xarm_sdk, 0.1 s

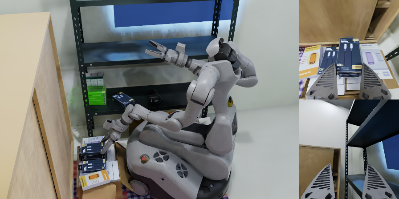R 415 -130 914, 92 18 34, 19 -98 0, 119. L 618 174 303, 53 30 -79, 49 -87 -1, 89. Camera -219 1467 1710, 30 -77 -56, -93 -37 0
right.set_servo_cartesian([415.4, -130.0, 914.0, 0.2, -70.3, -169.2])
right.set_gripper_position(840)
left.set_servo_cartesian([618.0, 174.1, 303.3, -179.3, -37.6, 28.8])
left.set_gripper_position(628)

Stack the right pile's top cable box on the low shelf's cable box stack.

right.set_servo_cartesian([415.5, -130.0, 913.9, 0.2, -70.3, -169.3])
right.set_gripper_position(846)
left.set_servo_cartesian([614.2, 164.0, 338.0, -179.6, -38.0, 26.7])
left.set_gripper_position(442)
